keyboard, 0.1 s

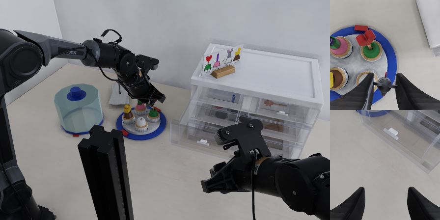R 124 449 367, -27 71 66, 93 0 37, 46. L -53 515 695, 27 88 39, 82 0 -57, 22. Camera 657, 0 62 78, 100 0 0

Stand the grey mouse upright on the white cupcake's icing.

L> a6 f11 w1 x10
